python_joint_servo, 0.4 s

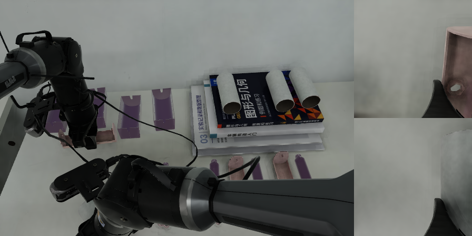R joints 67 123 -93 -2 42 29, 208 166 70, 15 34 -93, 64 -75 -17, 39. L joints -9 121 -95 -1 67 -105, 420 238 60, 0 0 -100, 99 12 0, 32. Camera 12 29 565, 67 3 -74, -1 -100 -4
right.servo_j([1.169, 2.148, -1.627, -0.035, 0.730, 0.501])
right.gripper.move(0.039)
left.servo_j([-0.156, 2.113, -1.662, -0.012, 1.174, -1.832])
left.gripper.move(0.032)

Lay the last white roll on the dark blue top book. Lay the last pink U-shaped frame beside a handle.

right.servo_j([1.168, 2.141, -1.638, -0.033, 0.742, 0.507])
right.gripper.move(0.032)
left.servo_j([-0.155, 2.106, -1.673, -0.014, 1.192, -1.832])
left.gripper.move(0.026)
